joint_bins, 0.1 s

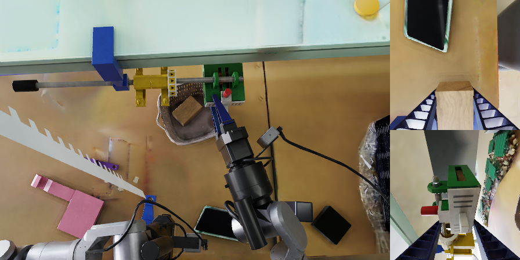R joints -6 -17 29 -123 31 24 44, 475 -43 289, 96 29 3, 2 5 -100, 56. L joints -28 44 -60 -137 39 89 100, 156 69 46, -2 -26 -97, -100 5 0, 54. Camera 253 2 924, 24 0 -97, 0 -100 0

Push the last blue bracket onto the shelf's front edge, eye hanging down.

130 128 128 127 128 128 128 138 127 128 129 128 129 128 128 31
